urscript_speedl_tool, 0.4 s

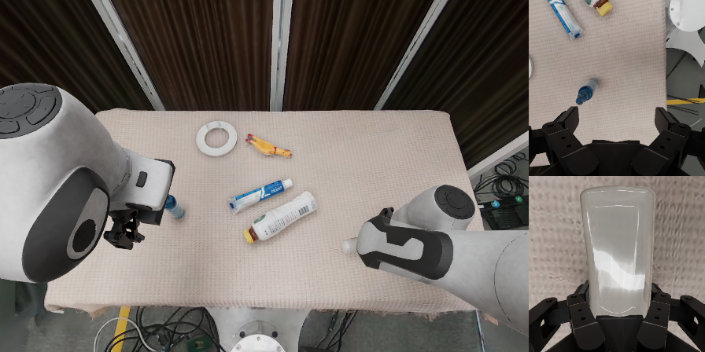R 337 815 170, 0 100 0, 16 0 -99, 56. L -216 538 163, -2 100 2, -13 1 -99, 85. Camera 841, 1 91 41, 100 -1 0

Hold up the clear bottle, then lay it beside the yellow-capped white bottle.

speedl(in_tool([-0.005, -0.002, -0.072, 0.00, 0.00, 0.00]), a=5) # right
rq_move(207) # right
speedl(in_tool([0.073, -0.007, -0.005, 0.05, 0.21, 0.00]), a=5) # left
rq_move(63) # left
